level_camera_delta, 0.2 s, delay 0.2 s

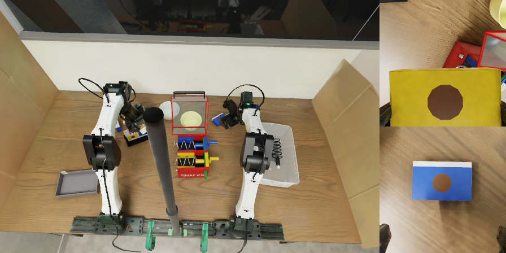R 226 929 640, -28 87 40, 82 1 57, 91. L -184 822 525, 50 86 -6, 79 -43 43, 76. Camera 1008, 2 84 54, 100 -2 0

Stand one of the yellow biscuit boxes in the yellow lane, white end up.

R500500500500500500501 L587480440473476475459
